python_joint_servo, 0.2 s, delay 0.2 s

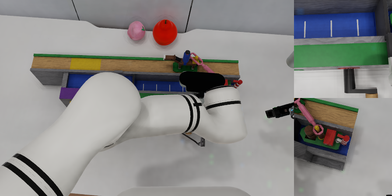R joints 65 43 -165 -105 91 44 35, 342 -275 171, 20 7 -98, 33 -94 0, 39. L joints -98 -125 152 39 104 65 101, 318 -68 56, 17 3 -98, 3 -100 -3, 17. Camera 112 40 771, 38 2 -93, 6 -100 0
right.servo_j([1.134, 0.755, -2.883, -1.830, 1.589, 0.759, 0.604])
right.gripper.move(0.039)
left.servo_j([-1.714, -2.179, 2.647, 0.677, 1.823, 1.136, 1.762])
left.gripper.move(0.017)

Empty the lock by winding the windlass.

left.servo_j([-1.709, -2.218, 2.656, 0.618, 1.826, 1.110, 1.787])
left.gripper.move(0.001)
